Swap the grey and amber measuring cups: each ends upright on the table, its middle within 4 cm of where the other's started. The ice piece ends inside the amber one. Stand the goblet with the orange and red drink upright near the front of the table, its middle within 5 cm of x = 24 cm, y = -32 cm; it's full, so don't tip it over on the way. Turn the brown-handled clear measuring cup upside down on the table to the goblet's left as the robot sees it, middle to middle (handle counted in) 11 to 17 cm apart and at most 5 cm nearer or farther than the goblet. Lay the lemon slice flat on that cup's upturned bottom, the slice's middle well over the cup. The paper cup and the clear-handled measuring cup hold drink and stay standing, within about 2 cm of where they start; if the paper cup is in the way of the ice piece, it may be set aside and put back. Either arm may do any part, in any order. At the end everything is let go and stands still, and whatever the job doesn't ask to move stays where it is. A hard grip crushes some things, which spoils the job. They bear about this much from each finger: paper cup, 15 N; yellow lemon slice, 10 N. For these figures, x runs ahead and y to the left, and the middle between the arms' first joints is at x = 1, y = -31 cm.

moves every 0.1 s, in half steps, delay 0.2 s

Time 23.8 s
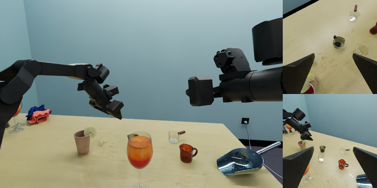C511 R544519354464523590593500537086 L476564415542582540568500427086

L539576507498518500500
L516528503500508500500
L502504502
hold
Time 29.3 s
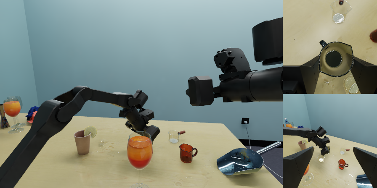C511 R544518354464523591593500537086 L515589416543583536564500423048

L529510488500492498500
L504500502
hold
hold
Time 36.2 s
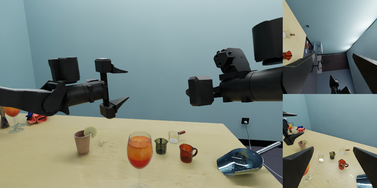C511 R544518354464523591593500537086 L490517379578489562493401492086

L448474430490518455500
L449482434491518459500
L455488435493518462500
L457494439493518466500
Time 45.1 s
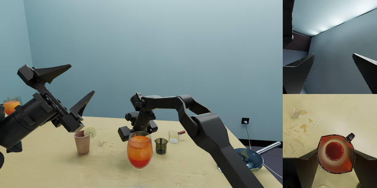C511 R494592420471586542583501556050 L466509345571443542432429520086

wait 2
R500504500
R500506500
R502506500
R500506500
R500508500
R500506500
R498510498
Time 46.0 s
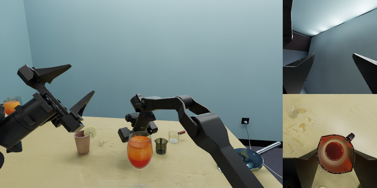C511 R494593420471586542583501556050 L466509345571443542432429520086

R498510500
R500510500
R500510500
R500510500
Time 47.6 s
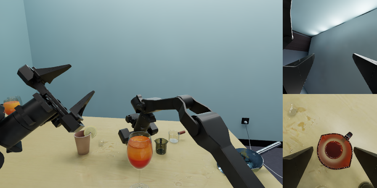C511 R495592419471586542583500556087 L466509345571443542432429520086

R564434467502490502500
R578442472504488502500
R575450478504488502500
R565458479502490502500
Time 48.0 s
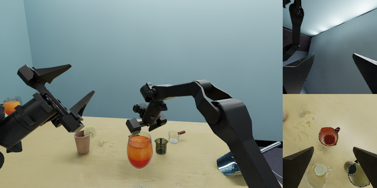C511 R505578413468585542580501559085 L466509345571443542432429520086

R533476487502494500500
R512492495
hold
hold
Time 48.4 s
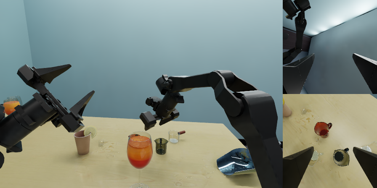C511 R516570410465584542577500564085 L466509345571443542432429520086

hold
R508510499500496500500
R534528499502490502500
R560552493502482502500
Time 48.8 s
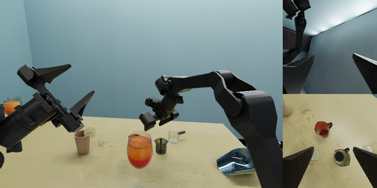C511 R515571410465584541577500564085 L466509345571443542432429520086

R573564484504478502500
R569558479506480502500
R545538482506486502500
R517514493502494500500
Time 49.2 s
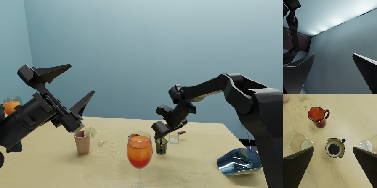C511 R527581408459582539569501573085 L466509345571443542432429520086

hold
hold
hold
hold
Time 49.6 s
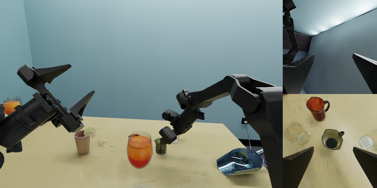C511 R531584406456582538565500576085 L466509345571443542432429520086

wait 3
R487522511500498500500
R464566533500496500500
R455578534
R473546518
R494512504
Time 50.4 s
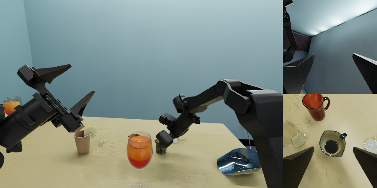C511 R527592410456582537564500577085 L466509345571443542432429520086

hold
hold
hold
hold
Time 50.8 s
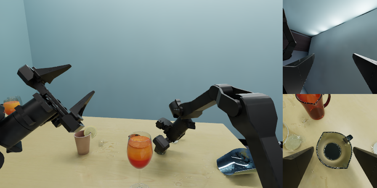C511 R525596411456582537564500577085 L466509345571443542432429520086

R498500500502498500460
R500498500502498500460
R502500500500500500470
R500498500500500500491
R500478500500500500495
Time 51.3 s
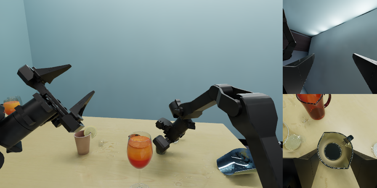C511 R525595411456582537564499577049 L466509345571443542432429520086

R498460500500500500495
R500468500500500502495
R500488500500500500505
hold
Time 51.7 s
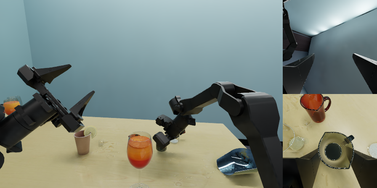C511 R525591411456582537564500577047 L466509345571443542432429520086

hold
hold
hold
hold
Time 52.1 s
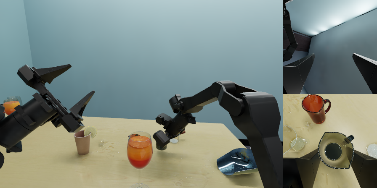C511 R525590411456582537564500577047 L466509345571443542432429520086

hold
R508502495500504500500
R527504490498520500500
R548506478496540498500
R572506466496556498500
R583508455498564500500
R584510449500566502500
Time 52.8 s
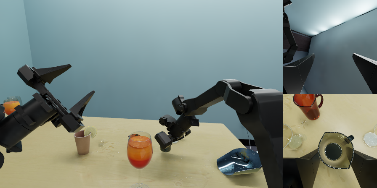C511 R531591408464583543577500564047 L466509345571443542432429520086

R578510450504562502500
R565506455504552504500
R542506471504532504500
R517500489502514502500
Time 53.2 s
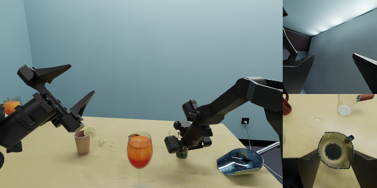C511 R547593398485582555597500526047 L466509345571443542432429520086

R504498498
hold
hold
hold
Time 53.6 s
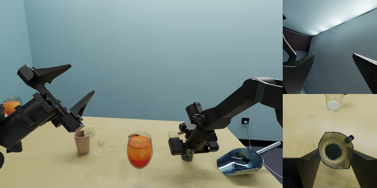C511 R551593395490582557599501516047 L466509345571443542432429520086

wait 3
R500502500
R500506500
R500508500
R500508500
R502508502
R500510500
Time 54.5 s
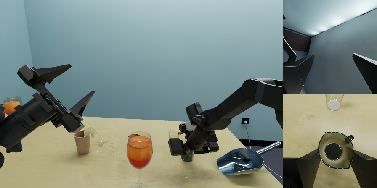C511 R551594395490581557599501516047 L466509345571443542432429520086

R500508502
R500510500
R500510500
R500500500
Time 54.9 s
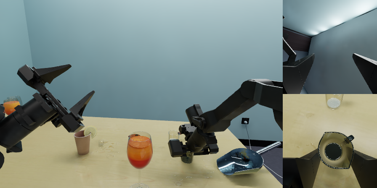C511 R551595395490581557599501516047 L466509345571443542432429520086

R500500500
hold
hold
hold
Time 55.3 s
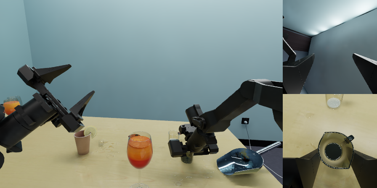C511 R551596396490581557599501516047 L466509345571443542432429520086

hold
R500500502502500500539
R500500500502500500539
R502478480500500500528
R507452465500500500506
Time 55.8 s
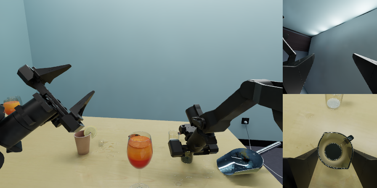C511 R551596396490581558599501516069 L466509345571443542432429520086

R506440455
R506442455
R504466474
R501490492
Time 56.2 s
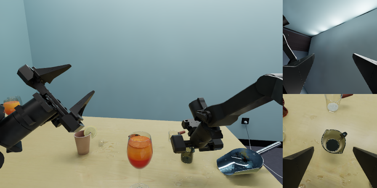C511 R552586389490581558599501516085 L466509345571443542432429520086

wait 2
R500500502500502502500
R499496512498508506500
R500490530499516512500
R501484544497526518500
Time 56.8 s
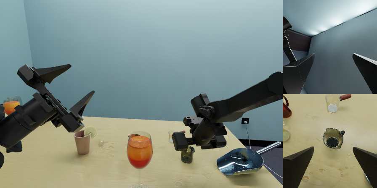C511 R552583388490581558599502515085 L466509345571443542432429520086

R500484554496532524500
R501482564494536529500
R504482572494542531500
R504484574495544533500
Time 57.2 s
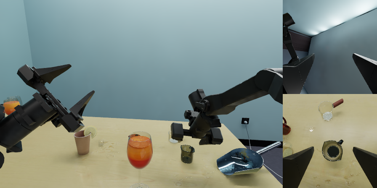C511 R553581397490581558599515496085 L466509345571443542432429520086

R506488578495546535500
R508492578495548537500
R510492575495548537500
R510498569495546535500
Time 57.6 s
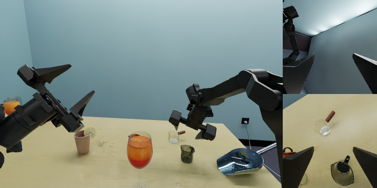C511 R554578412490581558587535465085 L466509345571443542432429520086

R511500563497544532500
R511504557496540528500
R512506549496534526500
R509506539496528522500
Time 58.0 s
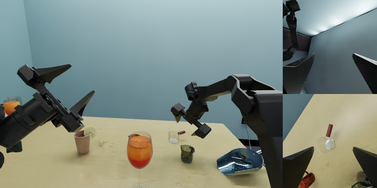C511 R556579425491581558562550439085 L466509345571443542432429520086

R508506527497522516500
R503502516499512510500
R500502506
hold
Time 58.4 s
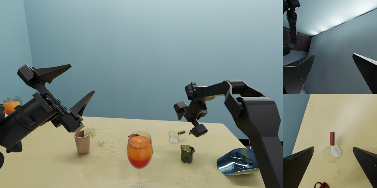C511 R558580432491581558542556429085 L466509345571443542432429520086

hold
hold
hold
R498510506500500500467
R499520514500500500467
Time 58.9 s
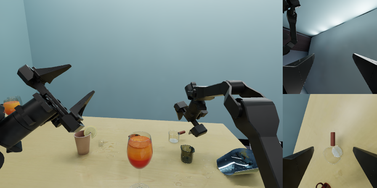C511 R558580433490581558541556428085 L466509345571443542432429520086

R499518512500500500480
R499514514
R497516514502500500506
R499518514
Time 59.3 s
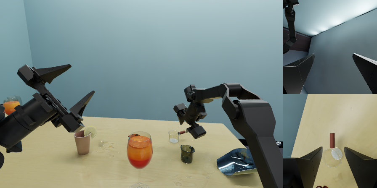C511 R558583435490581557541556428050 L466509345571443542432429520086

R499516512
R499512508
R499508510
R501512510
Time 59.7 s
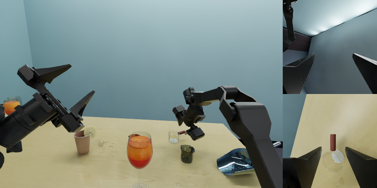C511 R557587437490581558541556428051 L466509345571443542432429520086

R499512510
R499510508
R499508508
R498506506
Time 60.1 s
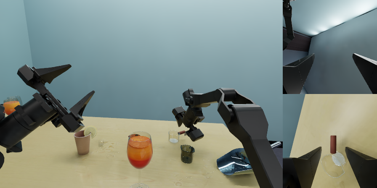C511 R557589439490581558541556428051 L466509345571443542432429520086

R500506506
R500506506
R500506504
R498504504
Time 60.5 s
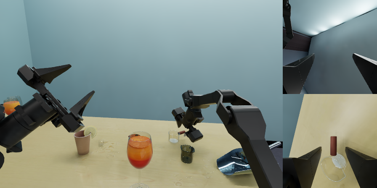C511 R557590440490581558541556428051 L466509345571443542432429520086

R500506506
R498506506
R498506506
R498506506
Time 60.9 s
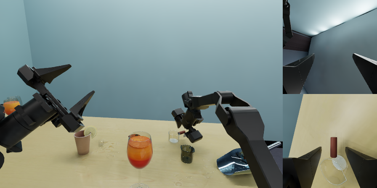C511 R557592441490581558541556428051 L466509345571443542432429520086

R500508506
R500508506
R500506506
R500504502
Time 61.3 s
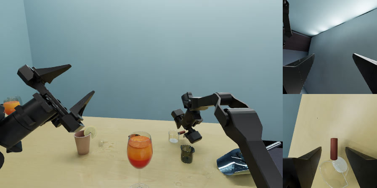C511 R556593442490581558541556428051 L466509345571443542432429520086

hold
hold
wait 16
R500500500500498500460
R500500500500500498460
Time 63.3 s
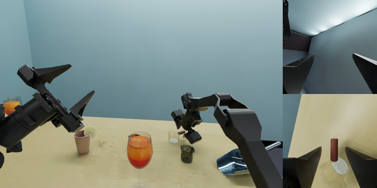C511 R556594443490581558541556428051 L466509345571443542432429520086

R502500500500500500462
R500500500500500500484
R491478489502498502487
R484450481506496504487
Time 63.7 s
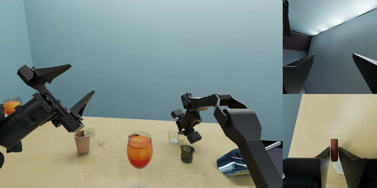C511 R556593443490581558541556429014 L466509345571443542432429520086

R471440468511494507487
R461446459515492509490
R474472472511494507490
R491492491
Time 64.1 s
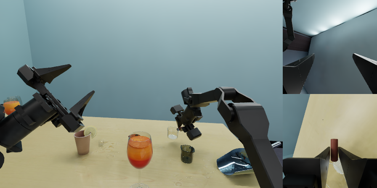C511 R553585438486578562542561433014 L466509345571443542432429520086

hold
hold
hold
hold
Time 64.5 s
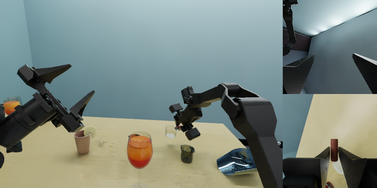C511 R550583436483575564542564435014 L466509345571443542432429520086

R486484497502498502490
R437440487510490505490
R377384464519478515490
R326330432528468522490
R303300389530460530490
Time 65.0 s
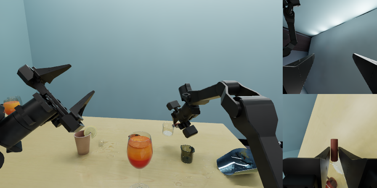C511 R543575434479572566542568440014 L466509345571443542432429520086

R297282346531454536490
R381368395518470523490
R398372376518468523490
R394344326520458530490
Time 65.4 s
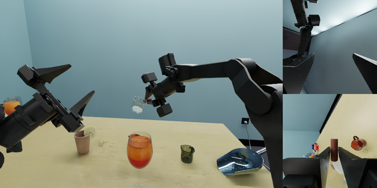C511 R505537412447550569539586467014 L466509345571443542432429520086

R386316276523448536490
R425344293517454533490
R463394342510466523490
R482440401505478516490
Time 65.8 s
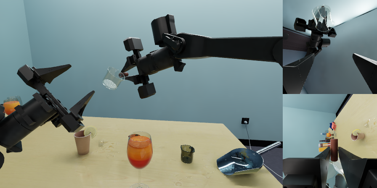C511 R485506378422528555526596489014 L466509345571443542432429520086

R497476460502492506490
R499498492
hold
hold
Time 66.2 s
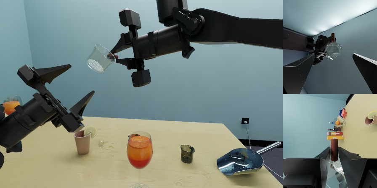C511 R482495361413519546519598495014 L466509345571443542432429520086

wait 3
L511484507
L542452523
L569428535
L565442533
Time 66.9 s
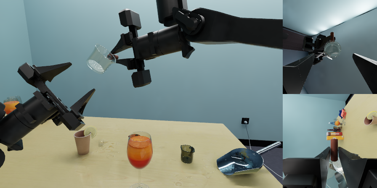C511 R482495361413519546519598495014 L468506345571442541432430519086

L533474515
L508494503
hold
hold
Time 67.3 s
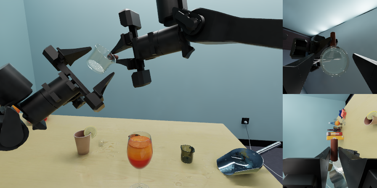C511 R482495361413519546519598494014 L478498351571443542432429519086

hold
L502500500500502498460
L500500500500500498460
L500498500500500500473
L500500502500500500493
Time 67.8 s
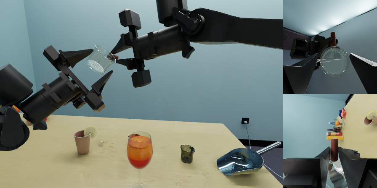C511 R482495361413519546519598495014 L478498351571443542432429520062

L498498502500500500494
L500500500500500500494
L500498498500500500494
L500498500500500500504
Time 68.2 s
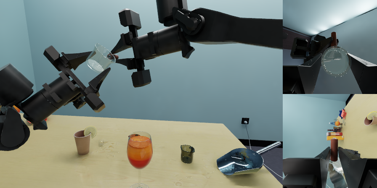C511 R482495361413519546519598495014 L478498351571443541432429520051

hold
R500500502500500500537
R500500502500500500537
R524482494500500500532
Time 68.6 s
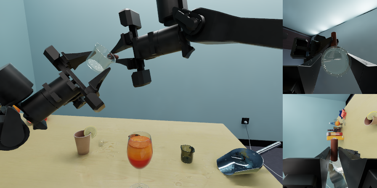C511 R482495361413519546519598495016 L478498351571444541432429520051

R547468486500500500511
R563456489508504495500
R566456493513508489500
R562458501521512482500
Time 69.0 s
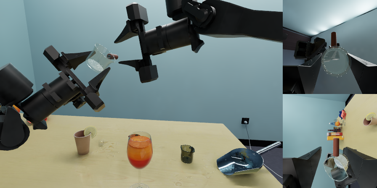C511 R488491359414519547519598495051 L478498351571443542432429520051

R559462507524516480500
R555464510524516478500
R555464510524516478500
R557462510524516480500
